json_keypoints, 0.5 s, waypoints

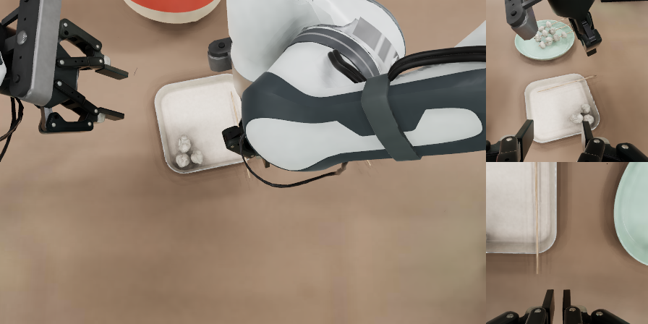R 154 -81 92, -31 -9 -95, 27 -96 1, 13. L 219 132 175, -3 -70 -71, -100 4 0, 52. Camera 1 -1 858, 19 -5 -98, 0 -100 5
{"right": {"points": [191.1, -70.0, 205.9, 149.8, -65.5, 92.2, 158.6, -97.0, 92.5]}, "left": {"points": [222.1, 216.5, 260.6, 182.4, 133.6, 175.4, 254.8, 130.3, 175.6]}}

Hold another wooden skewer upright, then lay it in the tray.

{"right": {"points": [215.7, -219.1, 228.9, 173.7, -214.7, 114.4, 192.9, -255.0, 114.5]}, "left": {"points": [222.2, 215.8, 260.6, 182.7, 133.1, 175.2, 254.9, 129.8, 175.6]}}
